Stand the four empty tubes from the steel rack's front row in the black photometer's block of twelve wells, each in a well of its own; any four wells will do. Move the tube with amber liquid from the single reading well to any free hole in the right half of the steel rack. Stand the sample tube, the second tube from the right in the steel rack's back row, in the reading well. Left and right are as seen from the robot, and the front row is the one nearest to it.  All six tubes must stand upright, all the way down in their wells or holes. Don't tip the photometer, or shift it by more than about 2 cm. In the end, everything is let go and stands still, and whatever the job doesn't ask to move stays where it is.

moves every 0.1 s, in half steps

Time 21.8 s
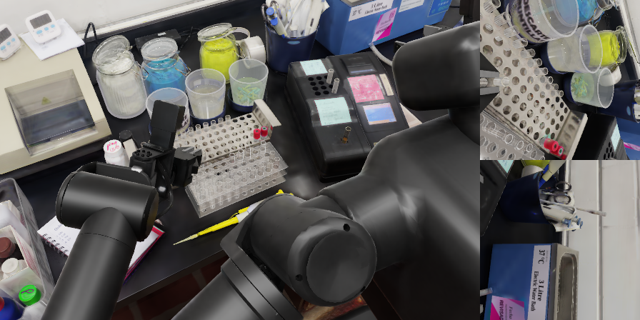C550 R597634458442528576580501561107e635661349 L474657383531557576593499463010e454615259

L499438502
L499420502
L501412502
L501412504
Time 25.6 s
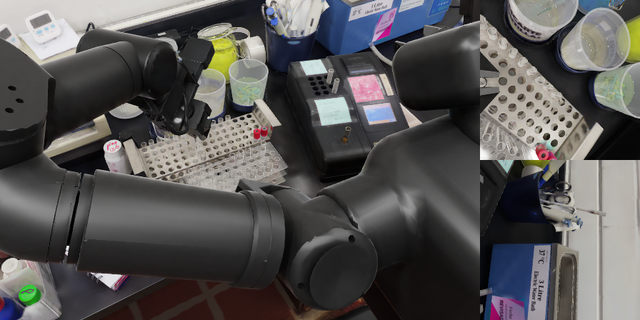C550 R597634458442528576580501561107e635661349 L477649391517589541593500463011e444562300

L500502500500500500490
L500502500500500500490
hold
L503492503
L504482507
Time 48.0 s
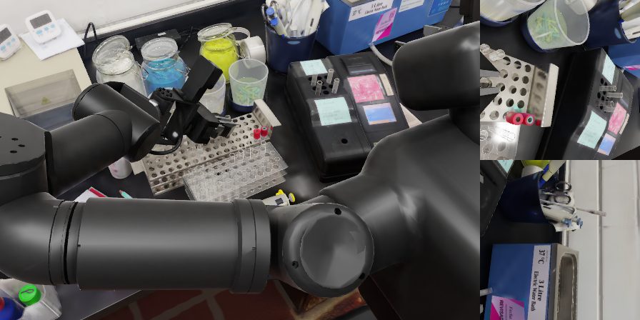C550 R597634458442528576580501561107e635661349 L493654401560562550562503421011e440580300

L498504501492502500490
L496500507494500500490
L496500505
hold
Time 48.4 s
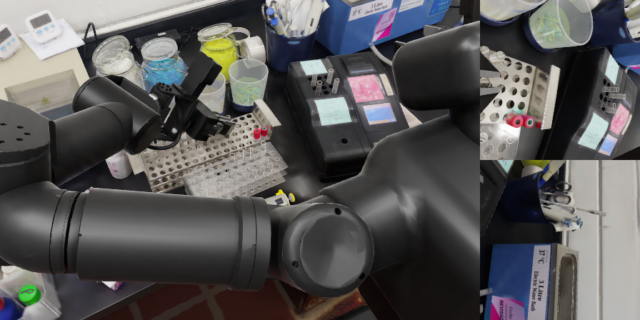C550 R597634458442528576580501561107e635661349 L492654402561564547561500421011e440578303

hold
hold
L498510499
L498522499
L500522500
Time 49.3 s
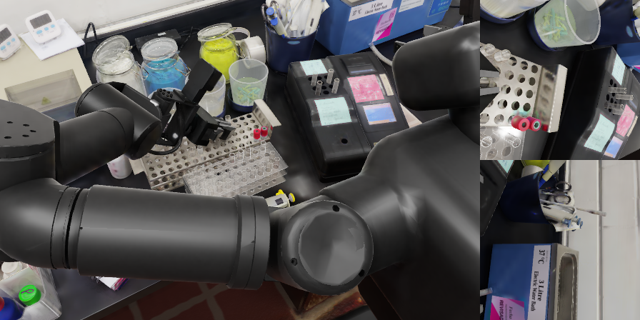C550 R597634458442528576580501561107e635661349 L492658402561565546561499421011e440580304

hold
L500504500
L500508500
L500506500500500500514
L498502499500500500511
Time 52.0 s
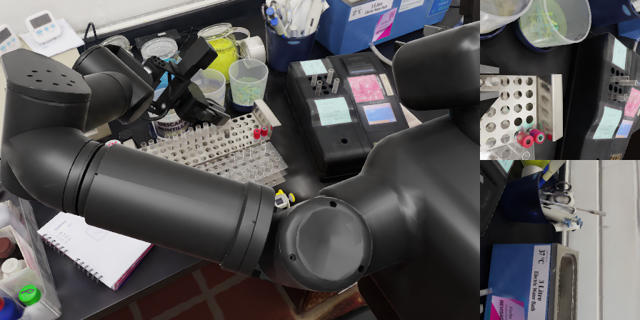C550 R597634458442528576580501561107e635661349 L489656410565570529540500409020e444576320

L501510502
L501508502
L499504502500500500479
L500502500500500500479
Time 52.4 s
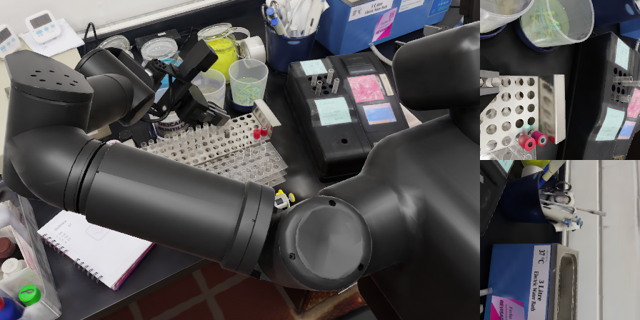C550 R597634458442528576580501561107e635661349 L489657411565570529541500409011e444576320

L500500500500500500490
L500500500500500500490
L500500500500500500490
hold
L500484500
L500466500
L502440501
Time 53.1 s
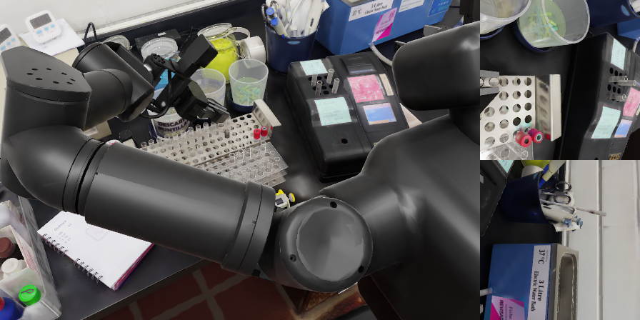C550 R597634458442528576580501561107e635661349 L489653411565570528540499409011e444574319

L501424502
L501414502
L501414502
L524422497
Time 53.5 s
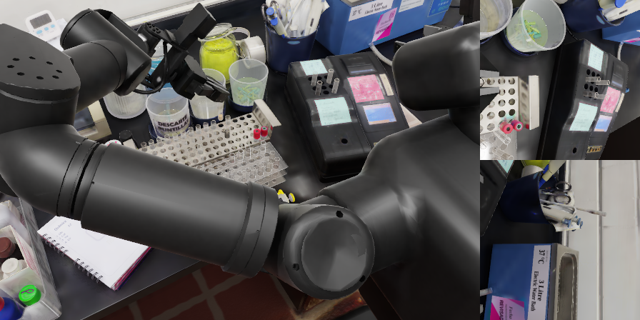C550 R597634458442528576580501561107e635661349 L490637411565570528541499409011e445568315

L548430491502498501490
L587458480502490501490
L612482475502482501490
L628500463498478499490
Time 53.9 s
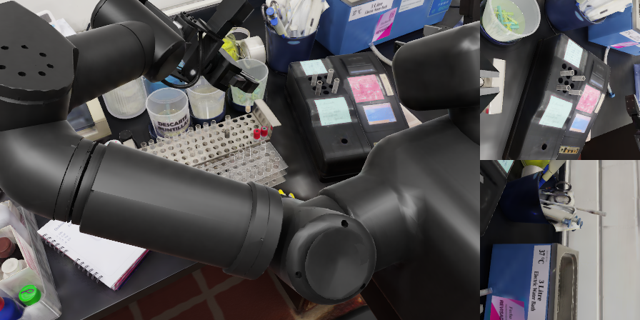C550 R597634458442528576580501561107e635661349 L508630408561570537552500414011e447562313

L632506464498474501490
L635512460499474502490
L635514460499474502490e524486553
L633516460498480499490e532488570
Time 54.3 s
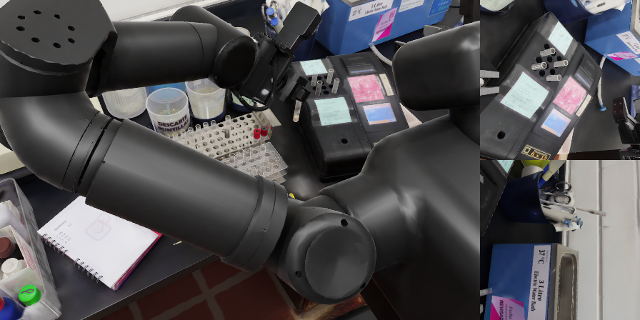C550 R597634458442528576580501561107e635661349 L530632403551570549569501427011e450558319

L633514460498484499490
L608514465498492499490
L593512469
L558508482
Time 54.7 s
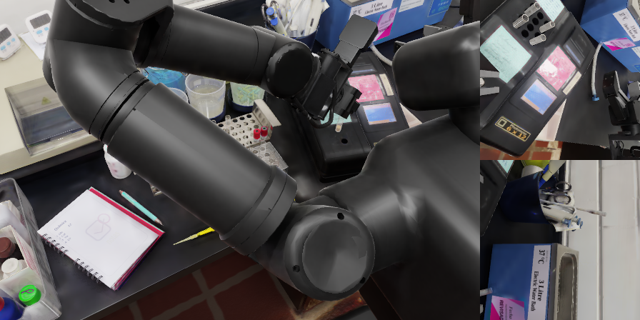C550 R597634458442528576580501561107e635661349 L554634396548570553574500433011e460555334

L538506484
L516502494
L507502496
hold
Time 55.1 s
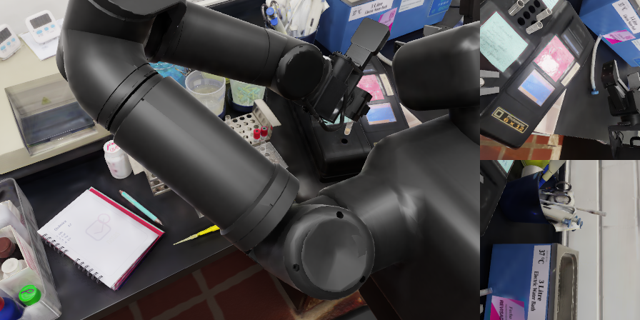C550 R597634458442528576580501561107e635661349 L558635395548570552574500432011e462555337

hold
L499508496
L497514495
L497522495
L497524497
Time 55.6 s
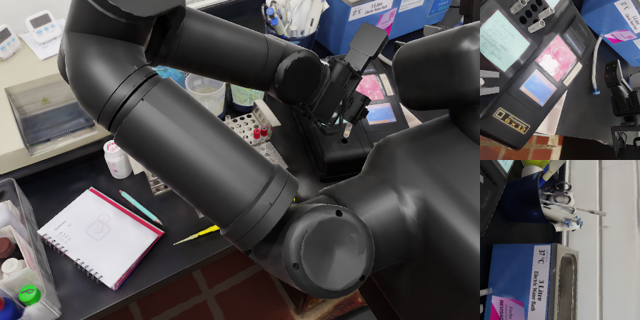C550 R597634458442528576580501561107e635661349 L558637395548570553574500432011e462556338

L499526496
L499526496
L499532496
L499536498
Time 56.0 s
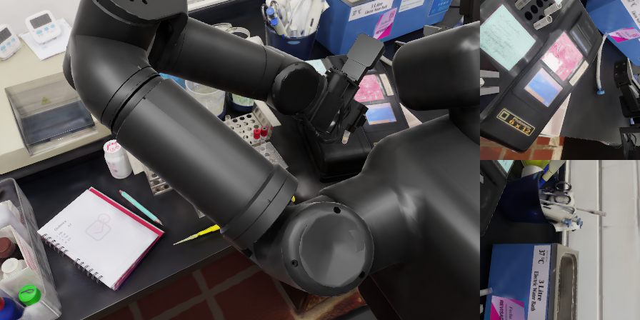C550 R597634458442528576580501561107e635661349 L558642395549570553573500432011e462559340

L499536498
L498534499
L498524499
L498516499
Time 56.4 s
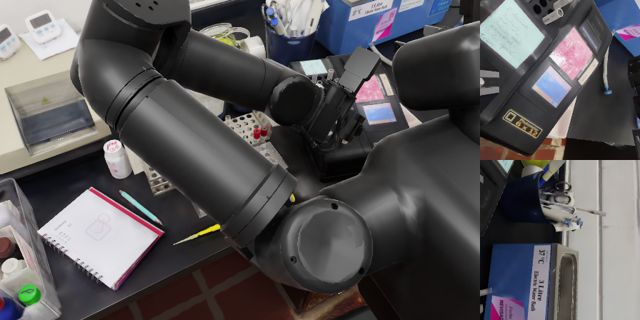C550 R597634458442528576580501561107e635661349 L558648395549570552573500432011e462563343

L498508499
L498504499
hold
hold
L498502499500500500514
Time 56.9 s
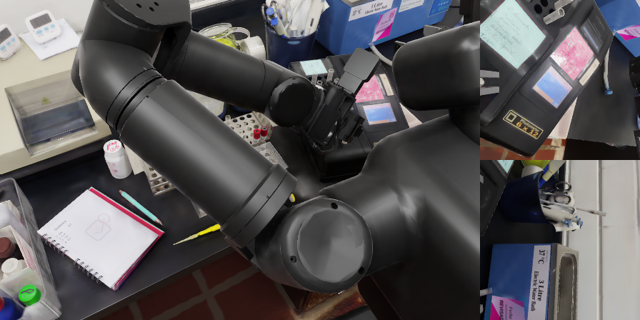C550 R597634458442528576580501561107e635661349 L558648395548570552574500432011e462564343

L498502499500500500511
L495484496500500500508
L493464494
L484438483
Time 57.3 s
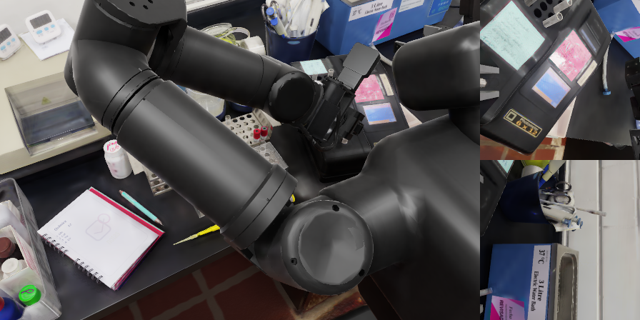C550 R597634458442528576580501561107e635661349 L556644393548571552574499433020e461561340

L476424474
L479438479
L486460485
L493484489
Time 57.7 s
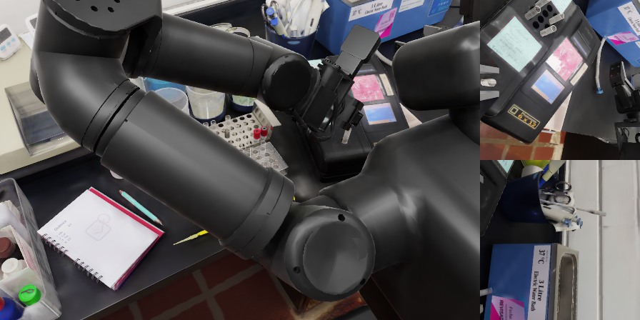C550 R597634458442528576580501561107e635661349 L553634390548570552574499432020e457555330

L497494497
hold
hold
hold
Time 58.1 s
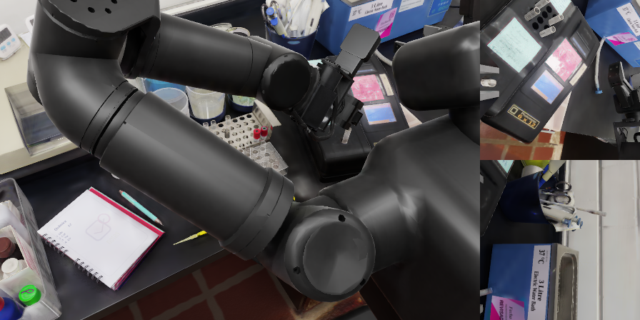C550 R597634458442528576580501561107e635661349 L552634389548570553574500432020e457555330

hold
hold
hold
hold
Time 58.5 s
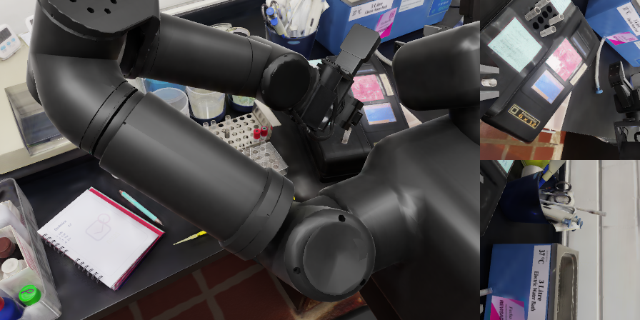C550 R597634458442528576580501561107e635661349 L552634389548570552574500432020e457555330

hold
hold
hold
hold
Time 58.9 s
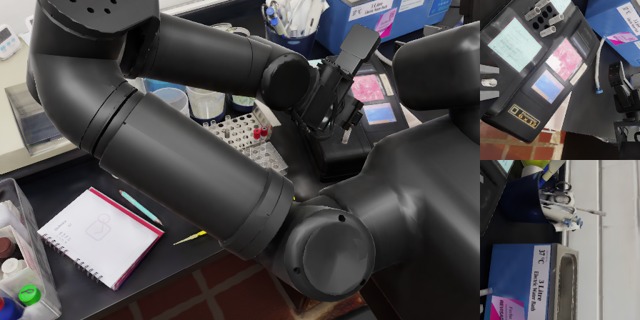C550 R597634458442528576580501561107e635661349 L552634389548570552574500432020e457555330

done
